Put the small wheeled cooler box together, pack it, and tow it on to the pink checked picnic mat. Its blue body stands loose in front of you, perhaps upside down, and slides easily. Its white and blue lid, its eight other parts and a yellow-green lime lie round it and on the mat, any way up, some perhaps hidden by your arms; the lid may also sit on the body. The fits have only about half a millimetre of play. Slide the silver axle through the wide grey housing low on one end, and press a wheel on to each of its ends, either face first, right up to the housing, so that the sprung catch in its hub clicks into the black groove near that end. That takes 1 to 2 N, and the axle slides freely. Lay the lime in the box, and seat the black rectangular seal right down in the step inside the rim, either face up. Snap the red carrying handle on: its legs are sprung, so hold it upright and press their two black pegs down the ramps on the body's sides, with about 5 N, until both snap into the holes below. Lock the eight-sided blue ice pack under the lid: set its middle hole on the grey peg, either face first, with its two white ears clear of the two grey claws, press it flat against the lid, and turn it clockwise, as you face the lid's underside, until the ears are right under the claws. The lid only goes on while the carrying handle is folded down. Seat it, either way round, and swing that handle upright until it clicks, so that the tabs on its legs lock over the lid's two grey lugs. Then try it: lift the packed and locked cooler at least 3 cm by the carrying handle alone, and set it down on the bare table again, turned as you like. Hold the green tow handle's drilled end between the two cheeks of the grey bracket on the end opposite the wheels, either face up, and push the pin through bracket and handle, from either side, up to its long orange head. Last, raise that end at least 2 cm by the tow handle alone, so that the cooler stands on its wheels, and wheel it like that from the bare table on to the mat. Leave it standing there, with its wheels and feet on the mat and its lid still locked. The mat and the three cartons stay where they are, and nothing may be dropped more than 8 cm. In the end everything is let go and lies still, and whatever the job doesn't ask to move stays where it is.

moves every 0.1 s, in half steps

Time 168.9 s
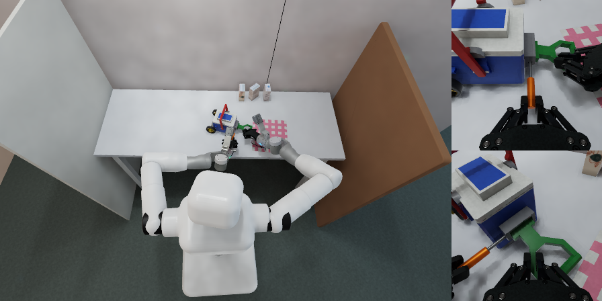C562 R532803441445550567581514557008e609732338 L515800425525549584596500472010e424745358

L506498513
L506498513
L504498513
L504498513
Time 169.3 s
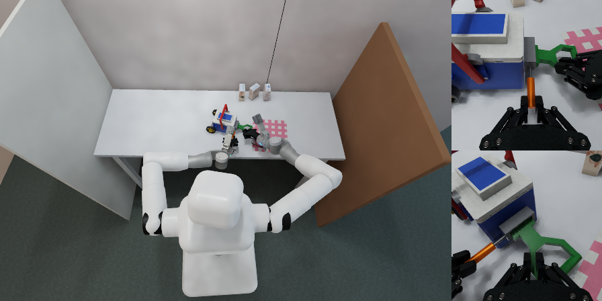C562 R532803441445550567581514557008e609732338 L516800428525549584596500472010e425745359

L504498513502498500491
L505496515502496500491
L505496515
L504496513
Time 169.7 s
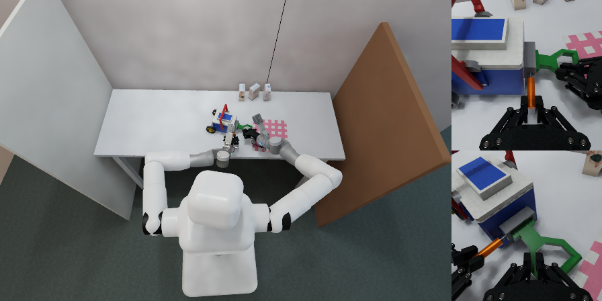C562 R532803441445550567581514557008e609732338 L517800430523548584596500473010e427746359

L504498513
L505500515
L505498515498498500491
L505498515
